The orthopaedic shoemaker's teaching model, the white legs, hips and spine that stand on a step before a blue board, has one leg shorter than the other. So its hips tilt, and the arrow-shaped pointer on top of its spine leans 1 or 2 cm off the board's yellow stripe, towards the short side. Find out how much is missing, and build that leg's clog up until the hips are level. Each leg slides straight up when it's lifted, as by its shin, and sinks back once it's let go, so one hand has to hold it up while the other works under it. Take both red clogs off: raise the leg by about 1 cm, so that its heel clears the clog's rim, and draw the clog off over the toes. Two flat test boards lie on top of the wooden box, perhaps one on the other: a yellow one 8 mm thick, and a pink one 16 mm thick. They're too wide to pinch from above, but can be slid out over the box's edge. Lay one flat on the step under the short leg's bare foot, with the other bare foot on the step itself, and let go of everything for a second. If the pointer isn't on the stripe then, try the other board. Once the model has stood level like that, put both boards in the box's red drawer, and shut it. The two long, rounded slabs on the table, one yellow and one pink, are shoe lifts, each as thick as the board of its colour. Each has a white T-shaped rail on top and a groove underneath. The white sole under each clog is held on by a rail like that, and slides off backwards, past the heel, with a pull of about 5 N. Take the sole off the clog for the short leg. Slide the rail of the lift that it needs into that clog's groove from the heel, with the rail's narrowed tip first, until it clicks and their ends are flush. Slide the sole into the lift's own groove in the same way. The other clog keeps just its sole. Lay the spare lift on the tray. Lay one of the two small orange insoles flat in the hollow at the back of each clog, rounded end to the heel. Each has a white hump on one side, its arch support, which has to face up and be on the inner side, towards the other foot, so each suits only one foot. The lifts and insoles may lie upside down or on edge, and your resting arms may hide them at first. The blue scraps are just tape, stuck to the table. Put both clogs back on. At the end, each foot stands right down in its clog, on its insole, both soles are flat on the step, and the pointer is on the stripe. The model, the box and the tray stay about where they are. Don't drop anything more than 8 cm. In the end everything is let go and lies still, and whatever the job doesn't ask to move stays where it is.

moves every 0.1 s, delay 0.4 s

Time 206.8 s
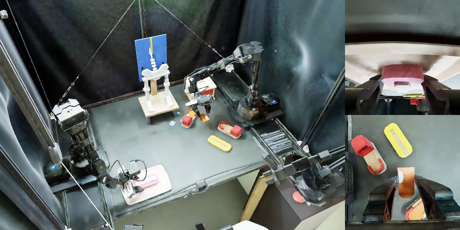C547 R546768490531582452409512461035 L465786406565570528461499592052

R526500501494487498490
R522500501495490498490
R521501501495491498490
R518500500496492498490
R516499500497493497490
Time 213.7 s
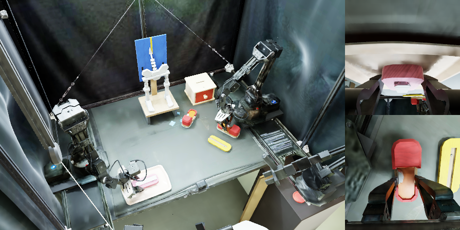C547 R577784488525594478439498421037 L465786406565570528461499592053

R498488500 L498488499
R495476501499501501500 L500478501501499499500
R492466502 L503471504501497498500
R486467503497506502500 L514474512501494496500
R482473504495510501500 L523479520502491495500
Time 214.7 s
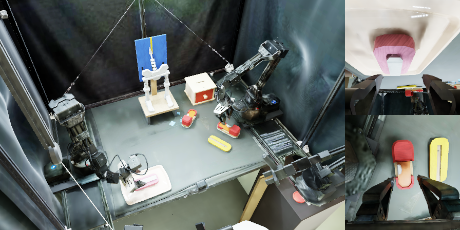C547 R574772489524593474434496425048 L468778411564568536455495589061

R484494502495509502500 L522496522503494497500
R481493502494510502500 L525495525503493496500
R477493503493512502500 L529495533503491495500
R483494502494509502500 L521496525502493497500
R483494503494509502500 L520496524503494497500
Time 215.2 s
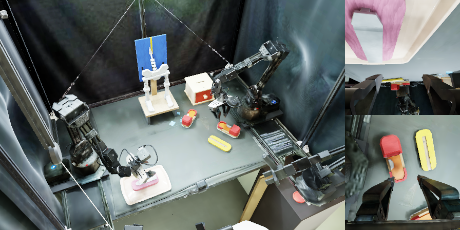C547 R567769490517591462423489437048 L477776423562563547444493583061

R481494504494510502500 L523496527503493496500
R477493505493513502500 L527495535503491495500
R482494504495509502500 L520496526502493496500
R482494505494509503500 L519496526502494496500
R481494505493510503500 L522495529503493496500
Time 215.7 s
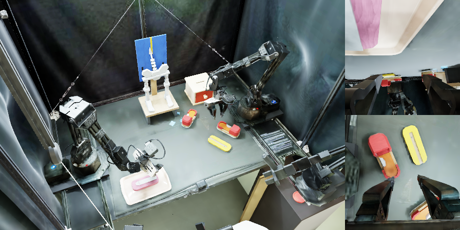C547 R561767490510588453415483451048 L486775434559558556436491577061

R477493507492513502500 L525495536503492495500
R483494505495509502500 L518495528502494496500
R483494506495509502500 L518495527502494496500
R481493506494511503500 L521494531503494495500
R478493509492513503500 L524494538504492495500
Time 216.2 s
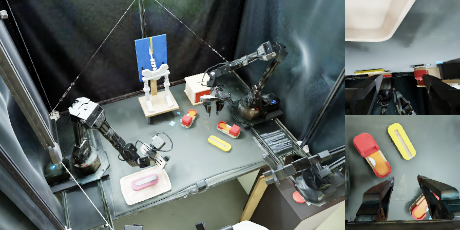C547 R554765492500583444409477466048 L494775446555553564429491569061

R483494507494509502500 L517494529502494496500
R483495507494509502500 L516494528502494495500
R481493508494510502500 L520494532503494495500
R478492510493513503500 L522494540503493494500
R483493508495509502500 L515493530502495495500
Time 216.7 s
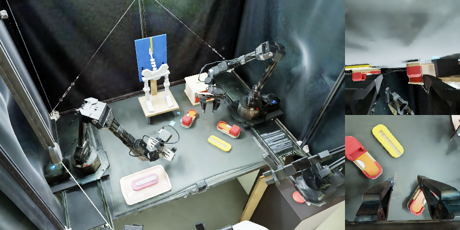C547 R548763494489578438405474483048 L501775459551549571422491562061

R483494509495509503500 L515493530503495495500
R481493509493511503500 L518493533503494494500
R479493512492513503500 L520493540503493494500
R484494509495509502500 L513492533502495495500
R484494510494510502500 L513491532503495494500
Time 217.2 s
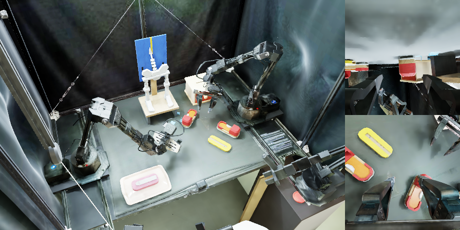C547 R541761497479572434404472499048 L507775472547544576417492556061

R480492512493512503500 L517492535503495494500
R479492514492513503500 L517492537504494494500
R476491517491515503500 L513491535503495494500
R473490520489517503500 L512490529503496495500
R471489523488519504500 L509490518502498496500
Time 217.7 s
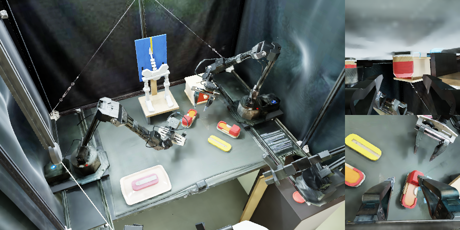C547 R535759500468565431406470516048 L513775484544539581413495550061

R471488524488520504500 L506490511501499496500
R471488526487520504500 L504490506501499497500
R472489526487520504500 L503491505
R473488527487520504500 L504491504
R473488528488520505500 L504490505
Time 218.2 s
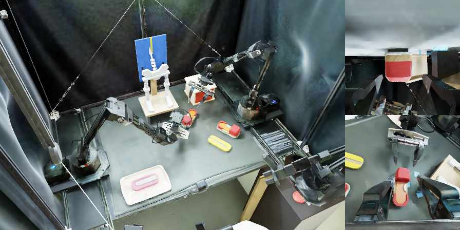C547 R525756508449553432414472543048 L517775495541535584411497545061

R474488530487520504500 L502492504
R475489531487520504500 L501494504
R477489531488519504500 L501495502
R479489528489517504500 L501496501
R483491523492513504500 L501495500
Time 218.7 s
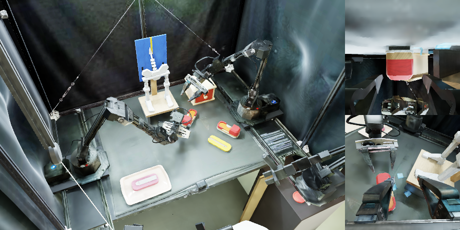C547 R514752518428538441432480570048 L518774495541534585410498544061

R486492520493511503500 L500497500
R488491518494510503500 L501497500
R489492517495509503500 L500498500
R491492516496507503500 L501498500
R492494514497506502500 L501498500
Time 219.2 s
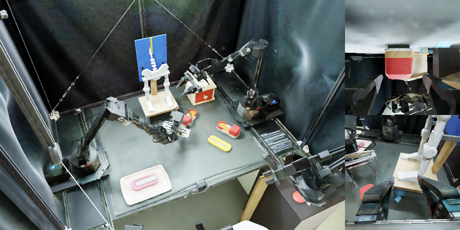C547 R506749529415527455451491587048 L518774496541534585410498544061

R494493511498505502500
R494494510498505502500
R494493511497505502500
R493494510497505502500
R495494509498504502500
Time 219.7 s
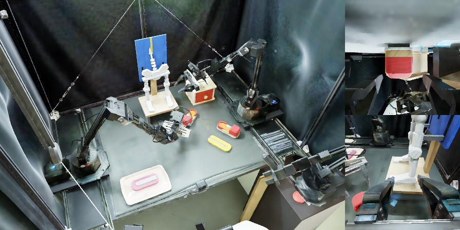C547 R503748534410522462460496592048 L518773496541533585410498544061

R496494507
R497494505
R497495505
R497494504
R498495503
